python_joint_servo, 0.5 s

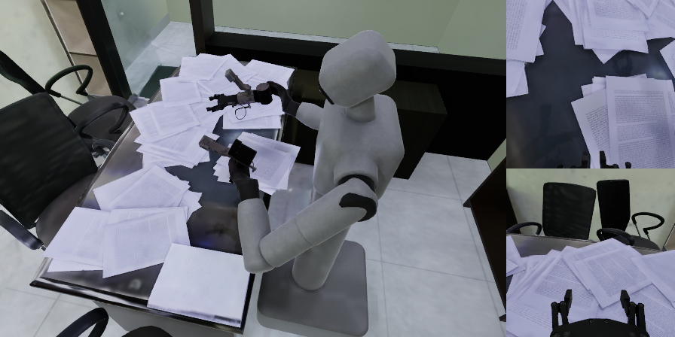R joints 1 26 19 -89 16 21 26, 559 -429 166, 96 11 -25, 12 -99 4, 71. L joints -44 18 64 -102 -125 34 74, 364 -90 100, 22 -41 -88, -29 -89 34, 17. Camera 157 676 1005, 12 -66 -74, -98 -19 1
right.servo_j([0.024, 0.453, 0.333, -1.561, 0.278, 0.363, 0.457])
right.gripper.move(0.071)
left.servo_j([-0.770, 0.311, 1.124, -1.781, -2.185, 0.589, 1.287])
left.gripper.move(0.017)

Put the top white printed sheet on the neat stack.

left.servo_j([-0.827, 0.219, 1.262, -1.698, -2.151, 0.482, 1.230])
left.gripper.move(0.018)
